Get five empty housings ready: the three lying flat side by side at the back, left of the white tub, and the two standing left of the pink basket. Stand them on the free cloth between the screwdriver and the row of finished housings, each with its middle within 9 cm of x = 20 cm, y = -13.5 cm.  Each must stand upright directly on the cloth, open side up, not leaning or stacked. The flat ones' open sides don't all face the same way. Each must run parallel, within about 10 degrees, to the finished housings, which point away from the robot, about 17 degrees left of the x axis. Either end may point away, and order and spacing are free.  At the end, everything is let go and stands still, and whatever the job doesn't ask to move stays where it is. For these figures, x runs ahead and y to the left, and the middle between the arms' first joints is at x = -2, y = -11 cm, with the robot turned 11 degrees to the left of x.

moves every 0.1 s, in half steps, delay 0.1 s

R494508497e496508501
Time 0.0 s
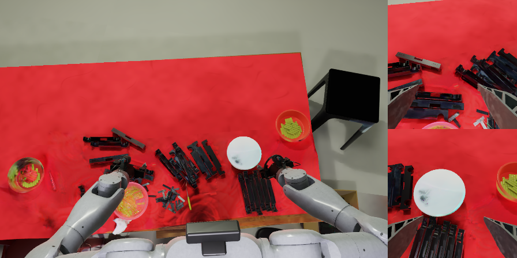C570 R576833331481583553594500534082e623729250 L434828329516580558598496479082e399732231

R475530492494502501500e485528506
R446560484490502502500e470554514
R408578480486502502500e450576525
R374588475484498502500e432588534
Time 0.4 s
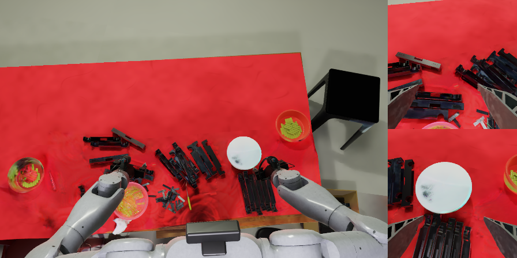C570 R568843328483587547594501533082e617737252 L434828329516580558598496479082e399732231

R342582476484490502500e414592543
R326572475486484500500e403586550
R317554480490480497500e394574555
R324536485493478495500e394558555
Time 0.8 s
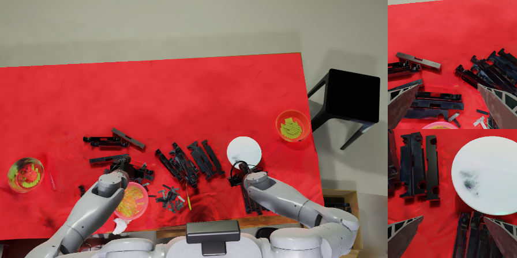C570 R539859322482592536591502541082e602752260 L434828329516580558598496479082e399732231

R345516492497478495500e403542550
R381504498501480496500e423526539
R423500500500486498500e452514525
R465498503e476506510
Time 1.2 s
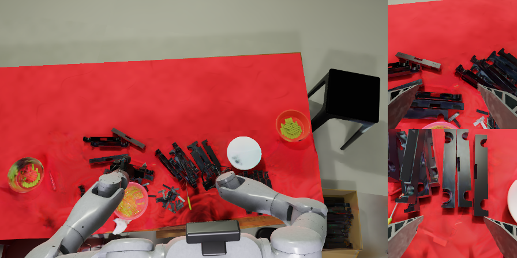C570 R515861320480593531585500552082e588758267 L434828329516580558598496479082e399732231

R491498503
hold
hold
hold
R505504505500502498460
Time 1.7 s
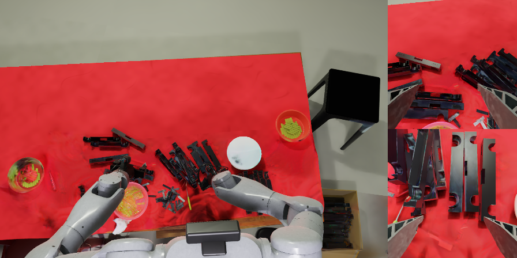C570 R514861320480593532585500553082e586759268 L434828329516580558598496479082e399732231

R511508508498502498460
R517514511496502497472
R520514513494504497491
R522514516494504497500
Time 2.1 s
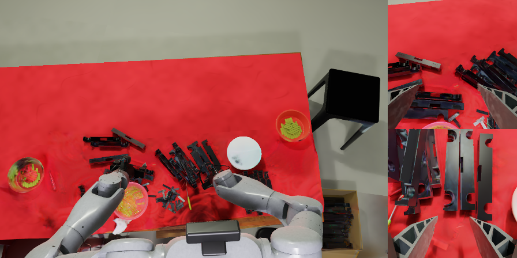C570 R518864321483594529586499551041e585759269 L434828329516580558598496479082e399732231

R518512515
R518512515496502497500
R520512515496504497500
R520512515494504497500
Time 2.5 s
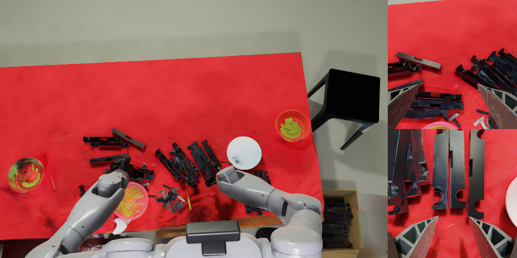C570 R522867324485595527587499550041e584759271 L434828329516580558598496479082e399732231

R522514516494504497500
R512508514
R512510512498502500500
R515514510496502499500
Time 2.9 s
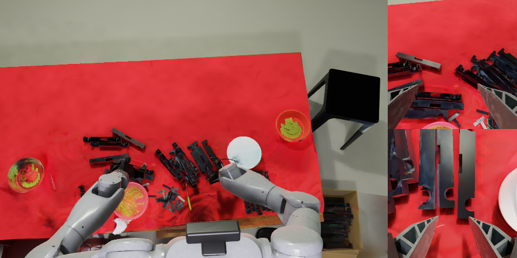C570 R526869326487596524588500548041e583758272 L434828329516580558598496479082e399732231

R520518513496504497500
R515514510
R509518507496500499500
R507524507
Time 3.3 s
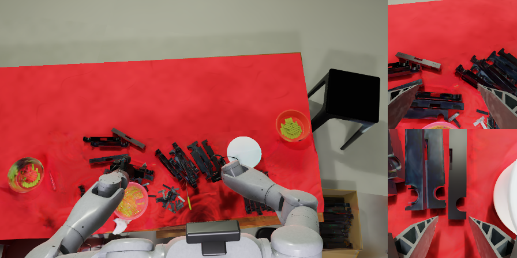C570 R529873327488597522588500547041e581758273 L434828329516580558598496479082e399732231

R503520507
R498520502
R496522501
R498518502
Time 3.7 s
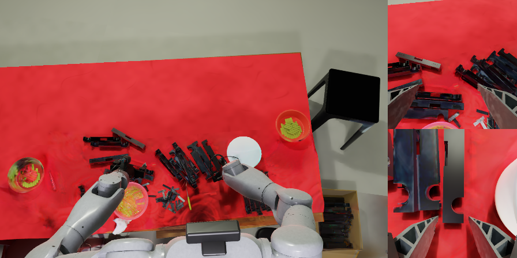C570 R530877328488597521588500547041e577759274 L434828329516580558598496479082e399732231

R496510501
R496504501500500498460
R496500501500500500460
R498498502500500500473
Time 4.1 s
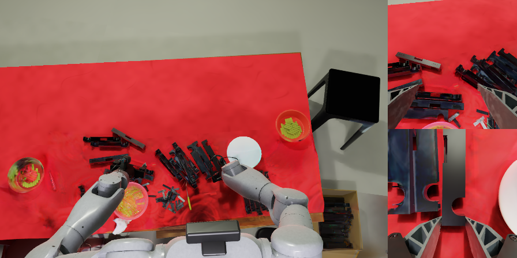C570 R530879328489597521588500547028e575760275 L434828329516580558598496479082e399732231

R500498502500500500473
R500500502500500500473
R502488498
R503476496
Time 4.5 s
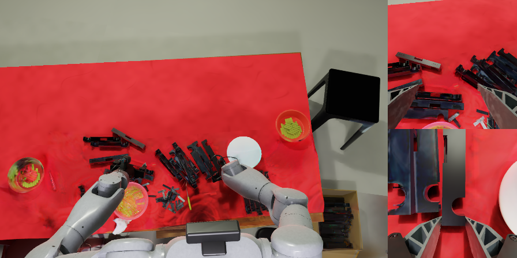C570 R530878328489597521588500547028e576759275 L434828329516580558598496479082e399732231

R505476497
R507476495
R507474493
R507472493
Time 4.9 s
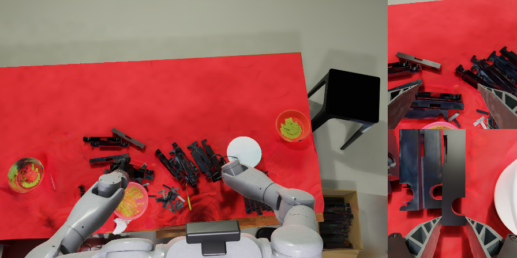C570 R530872327489597521588500547028e581758274 L434828329516580558598496479082e399732231

R509472493
R507474495
R507474495
R507474495
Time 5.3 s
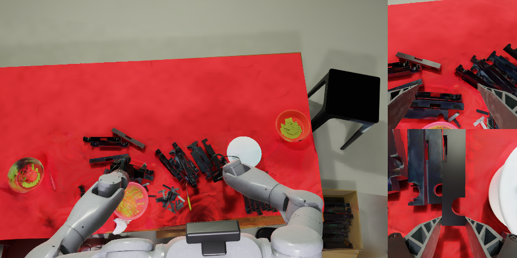C570 R530867326489597521588500547028e586757273 L434828329516580558598496479082e399732231

R507478495
R505488497
R504496499
hold
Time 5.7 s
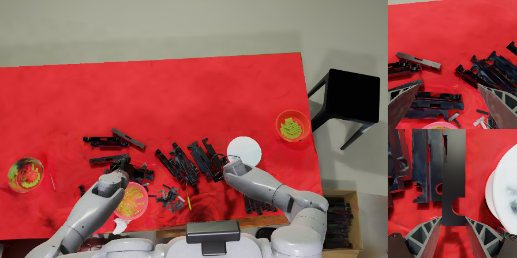C570 R531864326489597521588500547028e589756271 L434828329516580558598496479082e399732231

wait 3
R497506483500502502490e503504490
R481518442498508510490e507512467
R462530389495516521490e516520436
R456536341490522527490e522522408
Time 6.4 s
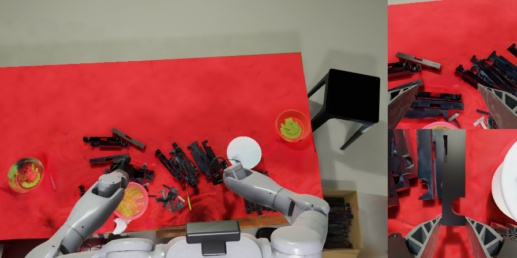C570 R527866317482596522591507541028e590758265 L434828329516580558598496479082e399732231

R459528318488526526490e525518392
R465514317486530526490e525508389
R475502334486532522490e524498396
R488496369488526514490e521494416
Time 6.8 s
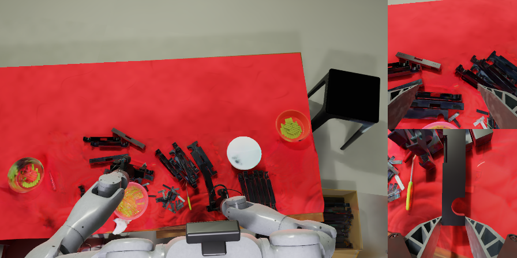C570 R519869285469593521594526521028e594760247 L434828329516580558598496479082e399732231

R495494414491516509490e514492448
R500496464497508504490e508496477
R503498492
R502500500
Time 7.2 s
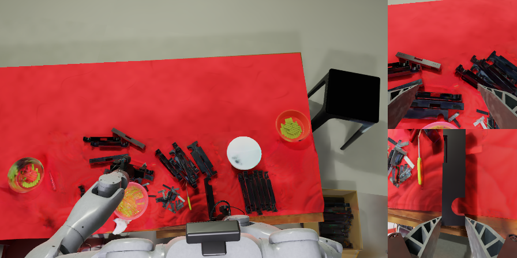C570 R518868274467592520594531513028e597759239 L434828329516580558598496479082e399732231

hold
hold
R500508500
R500514500
R496514499
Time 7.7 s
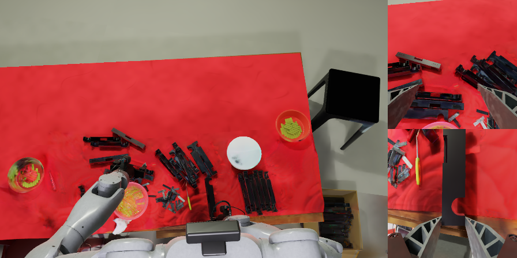C570 R519870274468593520595530513028e596759239 L434828329516580558598496479082e399732231

R494512499
R494510501
R494510501
R494510501
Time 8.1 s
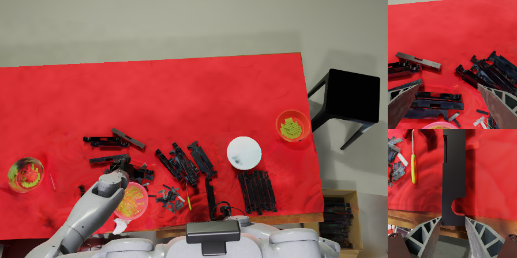C570 R519872274468592520595530512028e595760239 L434828329516580558598496479082e399732231

R494510499
R494508501
R494506501
R494508501
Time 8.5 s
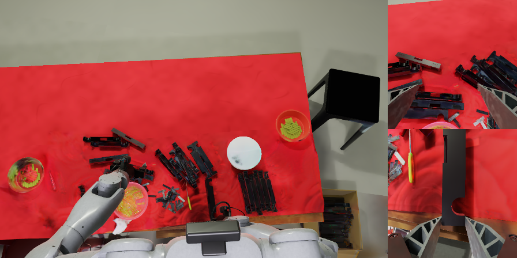C570 R519874274468592520595530512028e594761239 L434828329516580558598496479082e399732231

R494506501
R494504501
R494506501
R494508501
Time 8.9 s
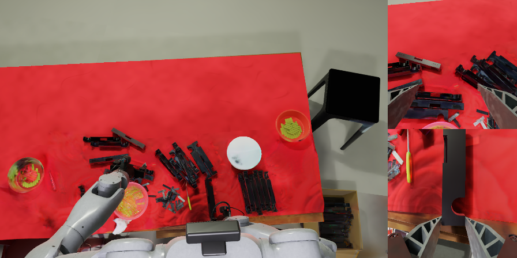C570 R519875274468592520595530512028e593761239 L434828329516580558598496479082e399732231

R494508501
R494504501
R494504499
R494504501
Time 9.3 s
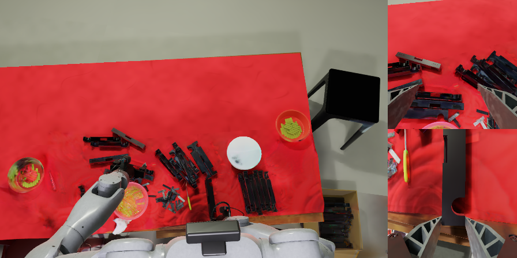C570 R519877274468592520595530512028e592762240 L434828329516580558598496479082e399732231

R494504501500500502519
R494500501500500502519
R496500501500500500516
R496498501
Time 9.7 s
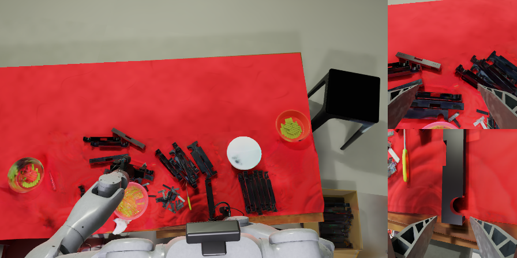C570 R519877274468592520594530512046e592762240 L434828329516580558598496479082e399732231

R494498501
R496498499
R498500500
hold
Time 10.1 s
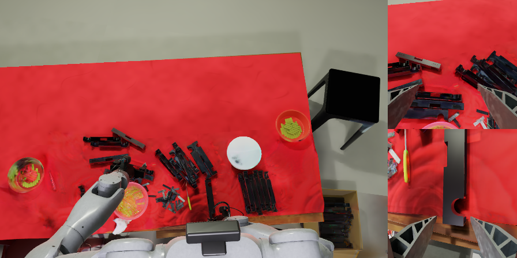C570 R519877274467592520594531512046e592762240 L434828329516580558598496479082e399732231

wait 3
R500494510497498506505
R499486520497498510505
R508484529498500510500
R507488531499500508500
R507492533499500508500
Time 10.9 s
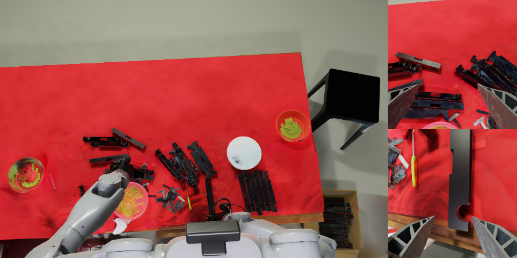C570 R517874277460590517592538513050e593761242 L434828329516580558598496479082e399732231

R504492537499500508500
R510496530499500506500
R507498531499500506500
R505500533497500506500
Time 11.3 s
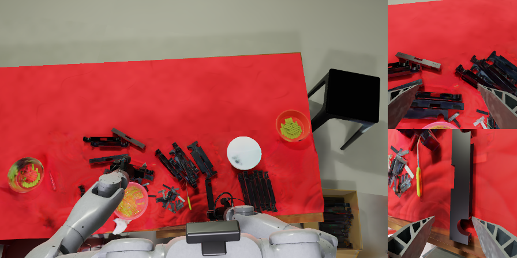C570 R517873282455588515589544513050e594761245 L434828329516580558598496479082e399732231

R504500539499502506500
R500498538499502508500
R499498534499500508500
R500498538499500508500
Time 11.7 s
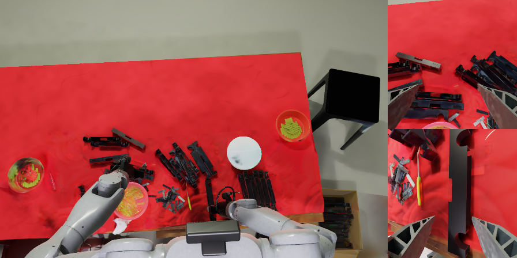C570 R517873288450586513587548512050e593761248 L434828329516580558598496479082e399732231

R498498538499500508500
R500500538499500506500
R499500530
R495502521
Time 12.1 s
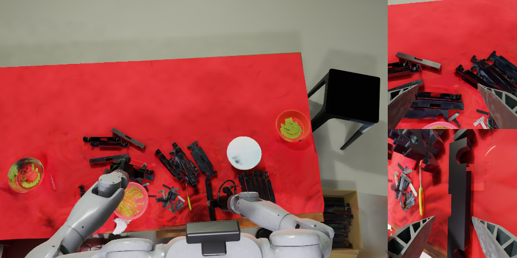C570 R517873294447584512585552511050e591761252 L434828329516580558598496479082e399732231

R489506517
R486510510
R485514504
R480508499
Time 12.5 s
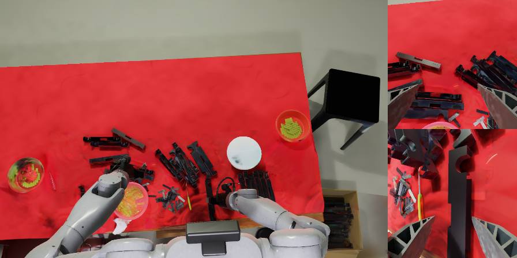C570 R515875295447584512585552511050e589762253 L434828329516580558598496479082e399732231

R478500499
R480492499
R482486499
R480484497
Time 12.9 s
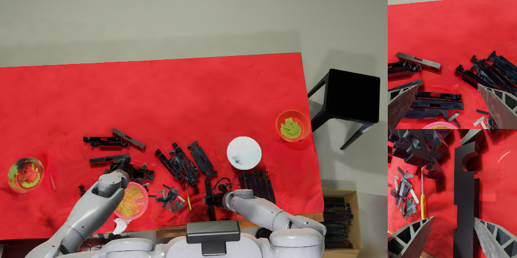C570 R511874295447584512585552512050e587763253 L434828329516580558598496479082e399732231

R482484497
R482488497
R480490497
R478492497
